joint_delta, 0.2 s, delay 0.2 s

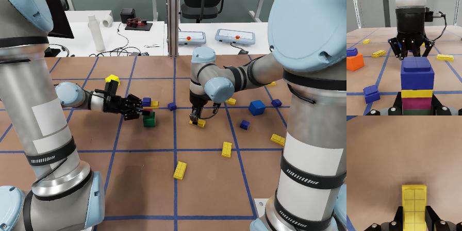R joints 107 -70 117 -138 -91 131, 457 -96 21, 0 0 -100, -92 40 0, 31. L joints -73 -115 -126 -74 22 139, 460 110 81, 1 -97 -26, -100 -1 -1, 32. Camera -138 6 668, 69 0 -72, -1 -100 -1

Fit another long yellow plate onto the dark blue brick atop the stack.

R545431395674499447469 L500500500500500500468
